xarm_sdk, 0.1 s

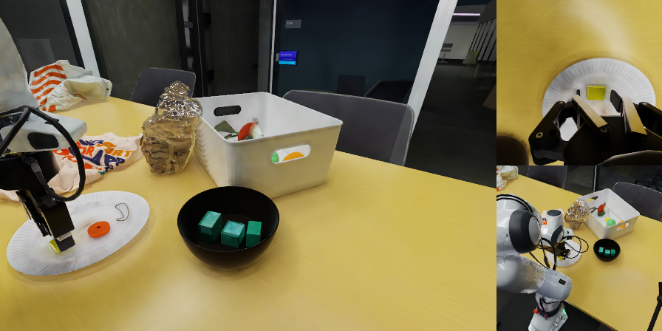R 289 99 28, 0 -1 -100, 13 99 -1, 59. Camera 170 -333 332, 78 42 -47, 48 -88 1
arm.set_servo_cartesian([288.9, 99.4, 27.8, -179.4, 0.2, 172.3])
arm.set_gripper_position(576)

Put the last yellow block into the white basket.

arm.set_servo_cartesian([290.8, 102.5, 15.2, -179.5, -0.8, 172.4])
arm.set_gripper_position(570)
